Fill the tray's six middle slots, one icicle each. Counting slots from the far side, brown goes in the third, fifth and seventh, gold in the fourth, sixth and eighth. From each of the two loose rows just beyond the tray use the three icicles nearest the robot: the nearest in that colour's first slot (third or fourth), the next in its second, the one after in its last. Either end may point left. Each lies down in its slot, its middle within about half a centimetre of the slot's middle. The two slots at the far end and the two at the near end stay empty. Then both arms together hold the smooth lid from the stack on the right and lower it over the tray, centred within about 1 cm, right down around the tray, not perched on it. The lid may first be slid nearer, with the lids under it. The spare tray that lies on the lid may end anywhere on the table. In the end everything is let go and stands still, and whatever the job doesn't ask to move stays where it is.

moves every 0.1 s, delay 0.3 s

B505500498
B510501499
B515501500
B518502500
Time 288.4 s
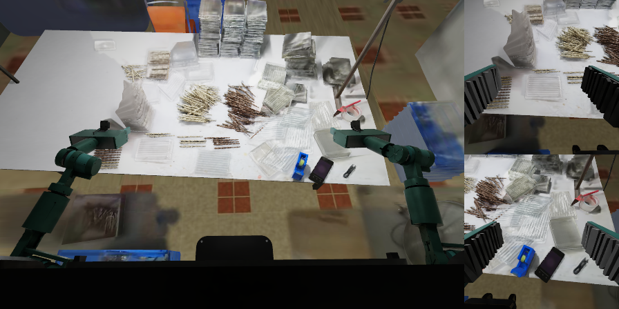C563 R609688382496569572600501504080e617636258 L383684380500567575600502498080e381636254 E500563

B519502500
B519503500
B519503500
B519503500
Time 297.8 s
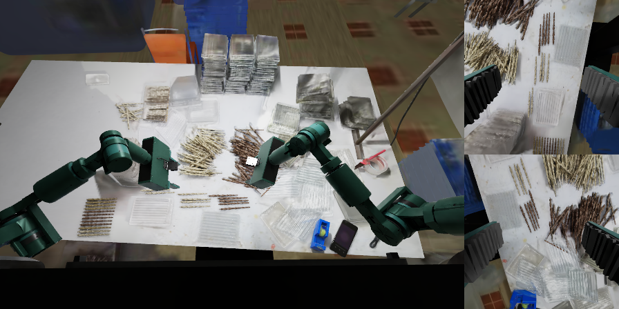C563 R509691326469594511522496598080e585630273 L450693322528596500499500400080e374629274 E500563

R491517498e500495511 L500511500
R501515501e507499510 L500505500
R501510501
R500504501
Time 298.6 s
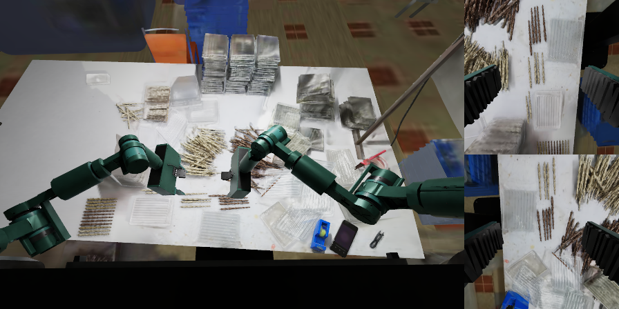C563 R495701319473596501503500600080e574624281 L451700321527596498497499400080e378630276 E500563

R500514500e500514499 L500514500e499514499
R500518500e500518500 L500518500e499518499
R500518500e500518500 L500518500e499518500
R500518500e500518500 L500518500e499518499
R500518500e500518500 L500518500e499518499
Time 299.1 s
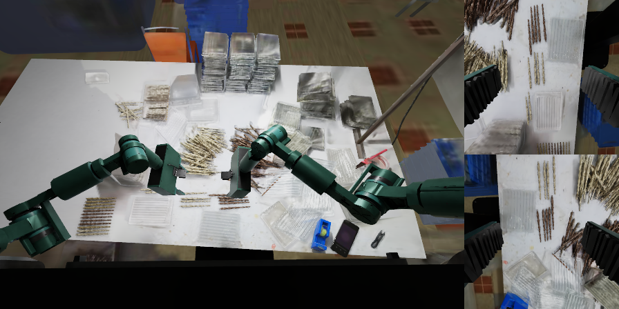C563 R499700322473596501504500600080e577623283 L455699324527596498496499400080e381628280 E500563

R500518500e500518500 L500518500e499517500
R501518500e501518500 L500518500e499517500
R500518500e500518500 L500518500e499518499
R500518500e500518500 L500517501e500518499
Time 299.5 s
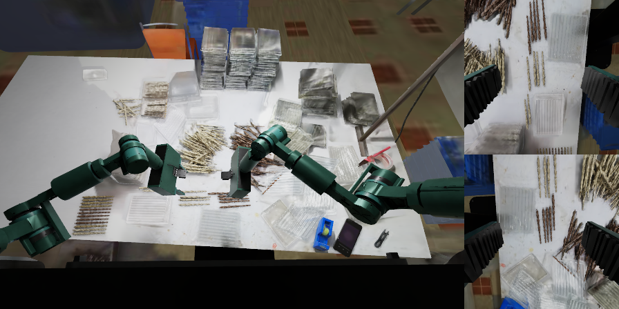C563 R496704317473596501504500600080e574627278 L452704319527596498496499400080e378633275 E500563

R500517500e500518500 L500517501e499518499
R500517500e500518500 L500518500e499517499
R500518500e500518499 L500518500e499517499
R500518500e500518500 L500518500e499518499
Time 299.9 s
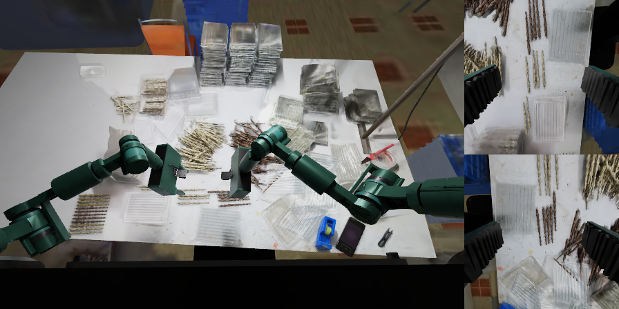C563 R499702319473596501503500600080e577625280 L455701320527596498496499400080e381630276 E500563

R500518500e501518500 L500518500e499518499
R500518500e500518500 L499518500e499517499
R500518500e500518499 L499518500e499517499
R500518500e500518500 L500518500e499518500
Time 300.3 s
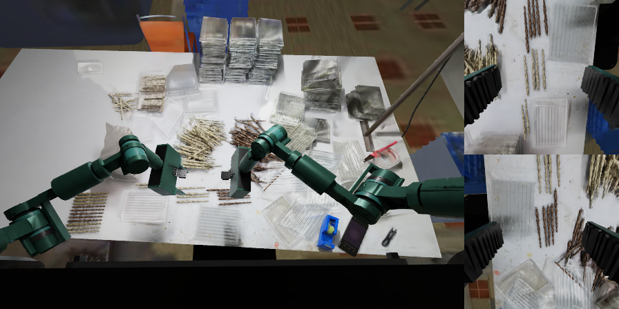C562 R496702319473596501503500600080e574625280 L452701321527596498496499400080e378630277 E500563

R500518500e501518500 L500517500e499518500
R500517500e500518500 L500517500e499518499
R500517500e500518500 L500518500e500517499
R500518500e500518500 L500518500e499517500
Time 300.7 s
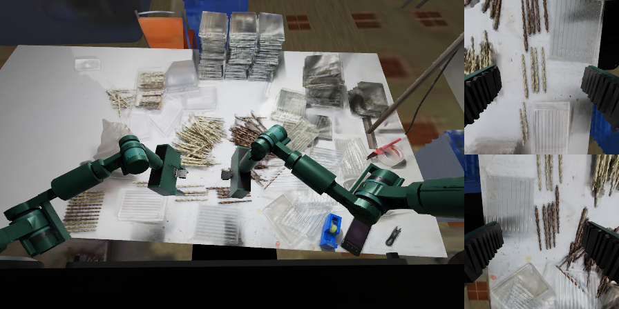C563 R497701319473596501503500600080e576624280 L453701321527596498496499400080e380630276 E500563

R500518500e500518500 L500518500e499517500
R500518500e501518500 L500518500e500518499
R500518500e500518500 L500518500e500518499
R500517500e500518499 L500518500e500518500
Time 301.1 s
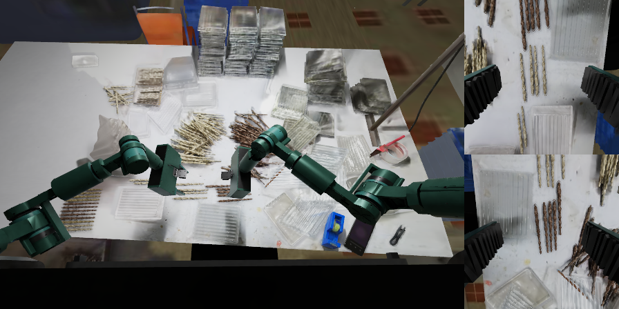C563 R499704317473596501503500600080e578627278 L455703319527596498496499400080e382632274 E500563

R500517500e500518500 L500518500e499517500
R500518500e501518500 L500518500e499517500
R500518500e500518500 L500517501e500518499
R500518500e500518499 L500517501e500518499
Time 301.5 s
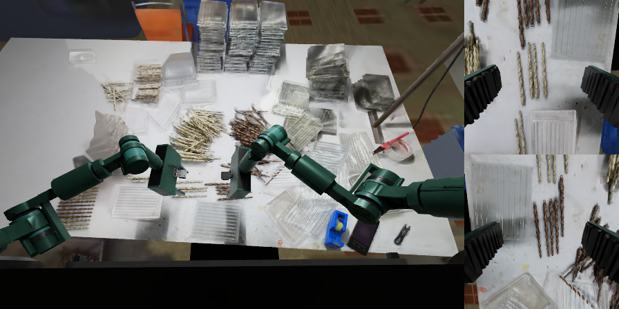C563 R498700323473596501503500600080e576623284 L454700324527596498496499400080e380629280 E500563

R500518500e500518500 L501518500e499517499
R501518500e501518500 L500518500e499517500
R500517500e500518500 L500518500e499518499
R500518500e500518500 L500518500e499518499
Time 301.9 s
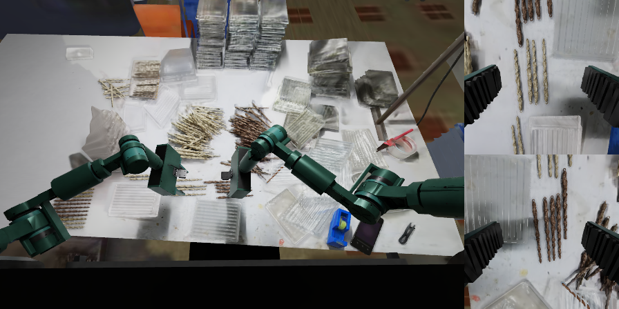C563 R496698322473596501504500600080e574621282 L452697324527596498495499400080e378626280 E500563

R500518500e500518500 L500518500e499518499
R500512500e500512500 L500511500e499512499
R500506500e500506500 L500505500e499506499
R500503500e500503500 L500503500e499503500
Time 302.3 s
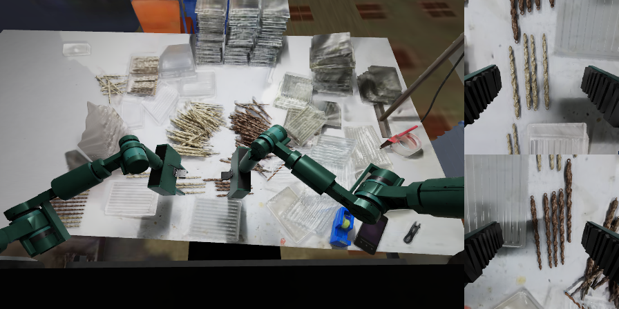C563 R499704319473596501503500600080e578626280 L455703321527596498496499400080e382631277 E500563

R500503500e501504500 L500503500e499504500
R500503500e501505500 L500503500e499505500
R500503500e501507500 L500503500e498506500
R501503500e501505500 L500504500e499505500
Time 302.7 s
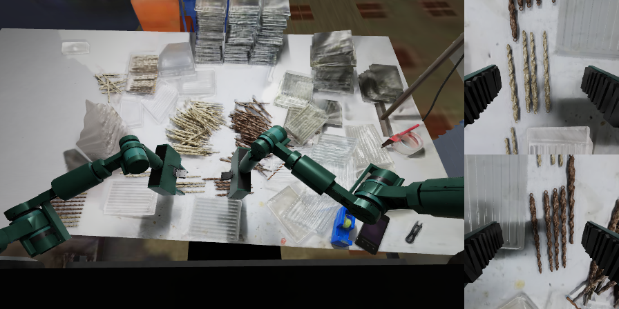C563 R497702319473596501504500600080e575624279 L452701321527596498495499400080e379630277 E500563

R500502500e500504500 L500503500e499504500
R500503500e500505500 L500503500e499504500
R500503500e500506500 L500503500e499505500
R500504500e500505500 L500504500e499504500
